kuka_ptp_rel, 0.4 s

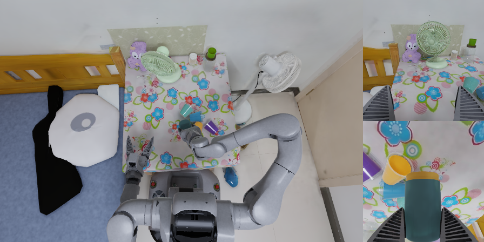R joints 59 -31 -130 -143 -46 -16 64, 428 24 184, 54 20 -82, -36 93 -1, 66. L joints 129 -3 -9 -164 -6 16 -5, 339 262 243, 94 1 -35, 1 -100 0, 119. Camera 49 47 1363, 33 0 -94, 4 -100 1

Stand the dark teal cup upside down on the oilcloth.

R: PTP_REL {A1 -13.88, A2 16.91, A3 -13.54, A4 15.14, A5 -34.29, A6 -20.85, A7 6.83}
R: GRIP(58.7)
